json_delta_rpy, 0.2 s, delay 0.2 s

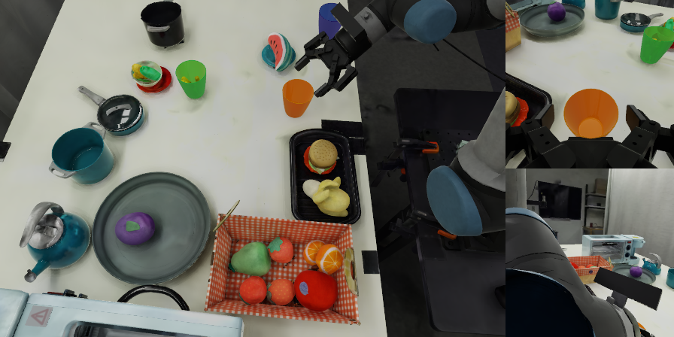R 399 -301 110, 69 41 -60, 50 -86 -1, 85. Camera 499 274 750, 2 -46 -89, -100 -7 1

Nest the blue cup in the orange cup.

{}
